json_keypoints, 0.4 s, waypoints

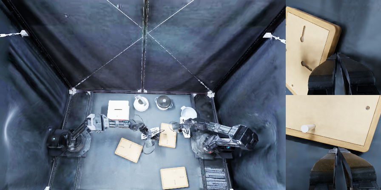R 96 -278 20, -3 32 -95, 99 11 0, 0. L 39 -121 13, -25 -59 -77, -22 81 -55, 0. Camera -215 15 1235, 45 -2 -89, 1 -100 2
{"right": {"points": [99.9, -317.0, 133.6, 86.0, -279.1, 20.1, 105.9, -277.0, 20.2]}, "left": {"points": [69.2, -50.2, 105.1, 37.0, -112.6, 7.3, 41.4, -128.8, 18.2]}}

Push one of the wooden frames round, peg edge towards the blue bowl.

{"right": {"points": [136.6, -275.4, 137.1, 117.0, -238.7, 24.1, 136.3, -233.6, 24.1]}, "left": {"points": [38.6, -63.6, 114.6, 2.3, -125.5, 18.0, 5.4, -141.7, 29.3]}}
